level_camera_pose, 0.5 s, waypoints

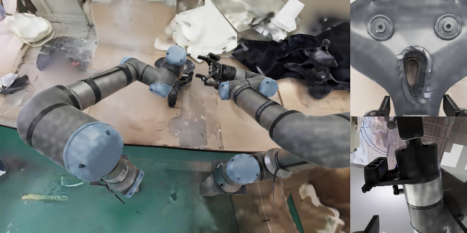R 104 596 556, -96 -28 7, -12 18 -98, 88. L 8 778 618, -2 93 36, 100 4 -5, 71. Camera 959, 2 89 46, 100 -2 0
R526649389404472507488518402088 L502694404498593536600504495071

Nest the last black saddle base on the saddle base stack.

R526649389404472506488518402088 L502703405498593536600504495030
